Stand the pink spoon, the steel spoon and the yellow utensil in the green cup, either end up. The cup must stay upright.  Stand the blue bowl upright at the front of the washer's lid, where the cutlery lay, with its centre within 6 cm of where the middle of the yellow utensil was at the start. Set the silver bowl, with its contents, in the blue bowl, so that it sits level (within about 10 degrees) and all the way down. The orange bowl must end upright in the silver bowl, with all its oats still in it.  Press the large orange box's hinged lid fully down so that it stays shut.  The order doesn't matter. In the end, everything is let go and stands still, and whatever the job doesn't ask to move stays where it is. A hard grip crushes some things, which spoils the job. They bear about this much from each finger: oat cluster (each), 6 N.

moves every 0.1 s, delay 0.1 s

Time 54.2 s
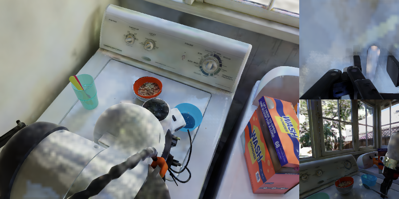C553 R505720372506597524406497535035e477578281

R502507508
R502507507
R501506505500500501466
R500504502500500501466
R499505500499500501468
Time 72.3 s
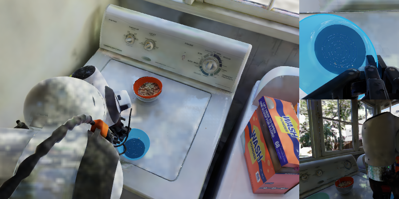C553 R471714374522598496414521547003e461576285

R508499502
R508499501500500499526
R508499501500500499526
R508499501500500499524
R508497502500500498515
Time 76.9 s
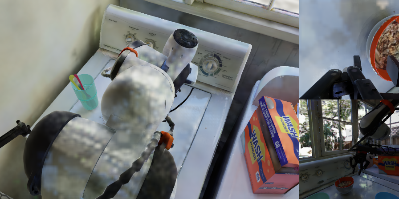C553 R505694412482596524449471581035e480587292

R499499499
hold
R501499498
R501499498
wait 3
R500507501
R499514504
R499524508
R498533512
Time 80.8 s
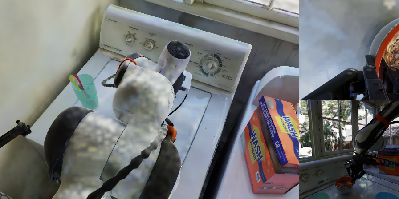C553 R503709418483596524449471581006e482594299

R496457483
R490448466502500499495
R484444450
R478446436502499500495
R476451427503498500495
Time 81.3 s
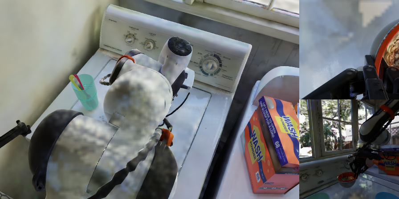C553 R504699412485596525450471581006e479587293

R475459421504498499495
R475467419504498498495
R475475417503499498495
R475480417503499497495
R477487419504499497495
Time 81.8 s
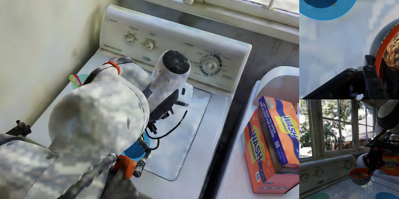C553 R498689387484595528450468581006e466572274

R478493420504499497495
R480500427504499496495
R484504434504499496495
R487503450504499497495
R490501463504499497495
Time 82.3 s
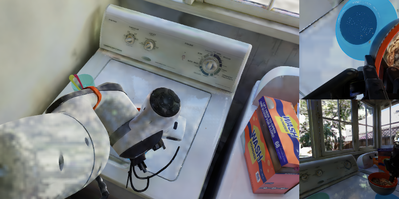C553 R491692361485595529450468580006e451566259

R492496480504499498495
R494492491504498498495
R495489499504498499495
R496488502504498499495
R496488503504499499495
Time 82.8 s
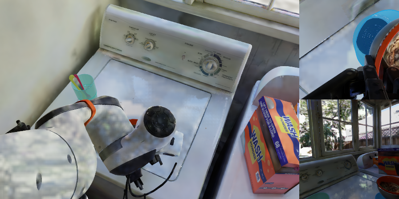C553 R490694354487595529449468580006e446566255

R496489502503499499495
R497490501503499499495
R497493500
R498496499
hold
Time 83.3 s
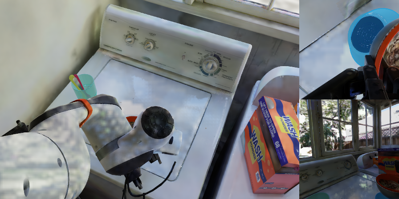C553 R489691355488594533448466578006e444566253

hold
hold
R500502501
hold
hold
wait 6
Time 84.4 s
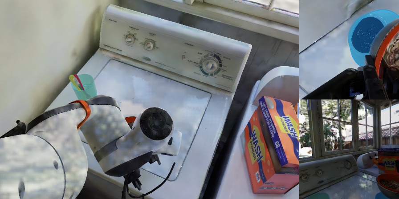C553 R489691354488594533448466578006e443566252

hold
R501499502
R501498502
R501499502
hold
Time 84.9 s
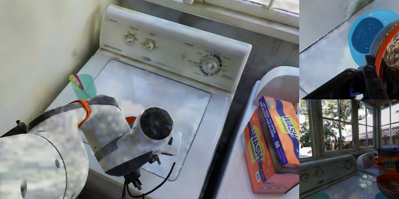C553 R489691354487594533448466578006e444566253

R501508502500500501495
R501516504501499502495
R501528505
R503537507
R503538507
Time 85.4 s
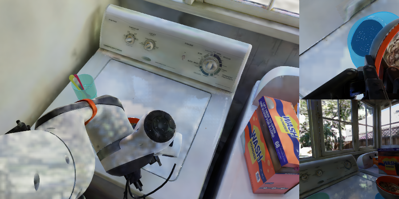C553 R489695355485593533448464578006e447566255

R502536507
R501528507
R502521506
R502515505
R501511504
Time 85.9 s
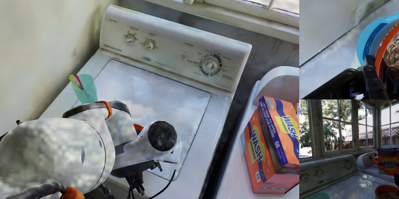C553 R489706356483593533448464578006e455567264

R501506503
R500503503
R500501502501501498521
R500501502501501498521
R500501501501500498520
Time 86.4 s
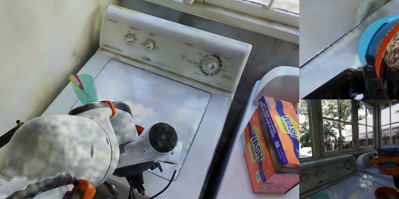C553 R489708357483593533449463578011e457568266

R500501500501500497511
R500502499
R500502498
R500503496
R500503495
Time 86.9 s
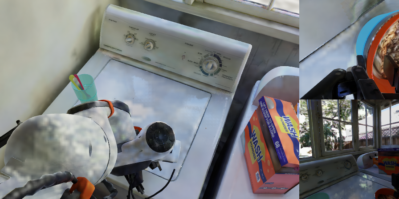C553 R489708358485593535448463577027e457568266

R500501496
R500500498
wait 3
R502488496
R504478492
R509467488499497498500
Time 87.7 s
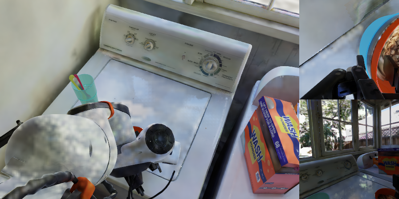C553 R490708357486593534448463577027e457568266

R512459484498495497500
R525452481497490493474
R537449480496487490474
R553445481494484488476
R564442485493483488485
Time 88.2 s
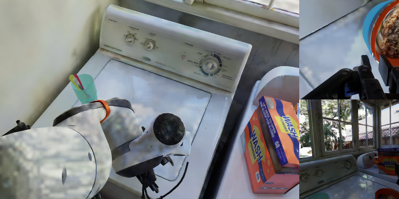C553 R498695354490594533436469570010e451566257

R574442489493483489495
R579444492493482489500
R582449494493482490500
R584453496492482491500
R586459499491483492500
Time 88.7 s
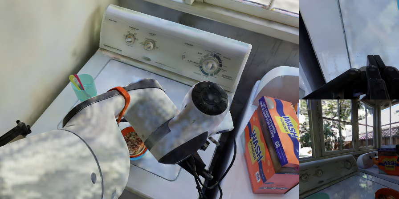C553 R525673351500596527418484555000e450566254

R590464501491483492500
R593469502490483492500
R596472502490482492500
R598476502489482493500
R599480502489482493500
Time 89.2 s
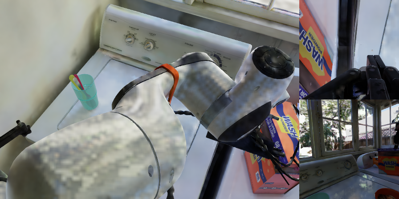C553 R556657350508598520407500537000e463568260

R592488502489484493500
R584494501490485494500
R566500501491488496500
R552501500492491497500
R535501499494495499500
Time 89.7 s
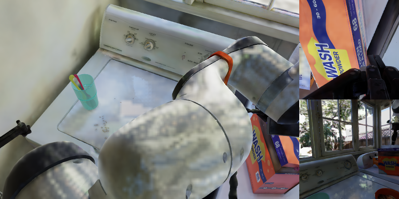C553 R581653351513598515402510518000e479574268

R522500497495498499500
R514500495496499500500
R510500494496500500500
R508500493496500500500
R508500493496501500500
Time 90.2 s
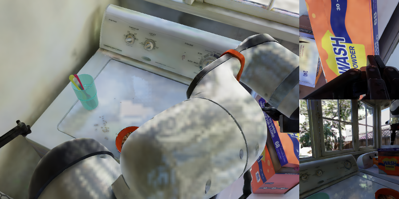C553 R588653352514598513402512513000e485577270

R508501495
R506501497
R503502499
hold
R498500502
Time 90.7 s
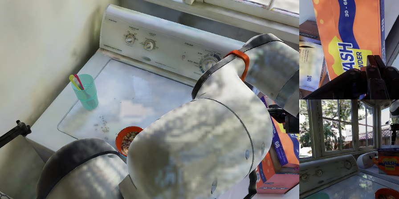C553 R591653350514599510402513513000e486579271

R498499501
R498498501
hold
hold
hold
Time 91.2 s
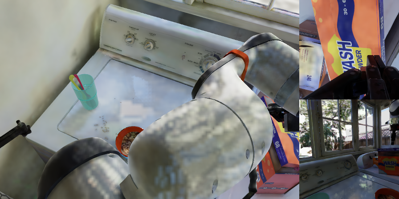C553 R590653351514599510402513514000e487579271

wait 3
R499509497
R499519496
R499527495
R501531496
R502531498
R502529500
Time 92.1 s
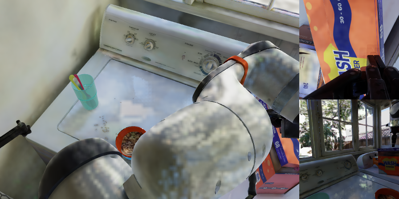C553 R590659349513599509402511514000e487579271

R502524501
R502520501
R502516501
R502514501
R502513501
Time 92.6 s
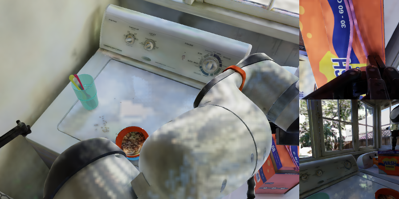C553 R590666349512599509402511514000e488580272

R503513501
R503510500
R503508500
R502508500
R502508500
R502508500
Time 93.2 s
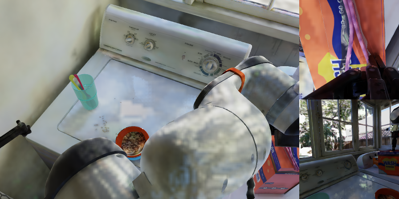C553 R590667349513599509402511514000e488580272

R501508499
R500508499
R499508498
R499508498
R499508498
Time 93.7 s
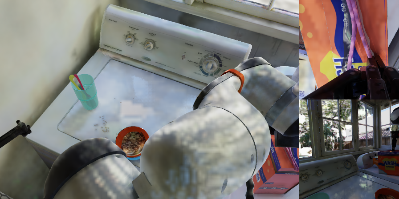C553 R590667349514598510402513514000e488580272

R499508498
R499508498
R499508498
R499508498
R499508498
R499499498
R498491497
R493477493500500500540
R488463490500500500540
R481454485500499501540
R475449482500499501540
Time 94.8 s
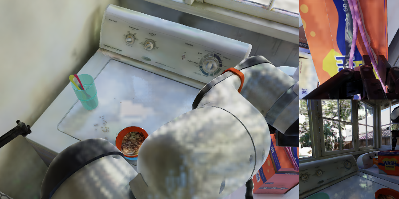C553 R590664349515598510402514514016e487579271

R475456484500499502540
R476466486500499502540
R480479491500499502540
R484489494501499503538
R488493496501499503529
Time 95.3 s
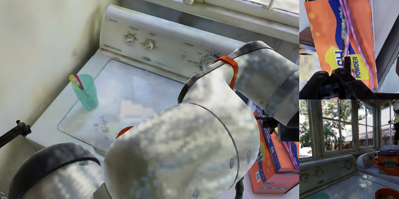C553 R586652344517598509402515515061e480574267

R490494497501499503520
R491493499501499503511
R491492499501499503500
R492492500
R494493500
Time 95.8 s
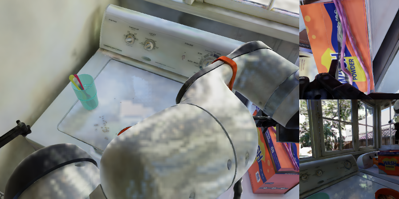C553 R584652344515598509402513515085e479574266

R497495500
hold
hold
R501502500
R502502501
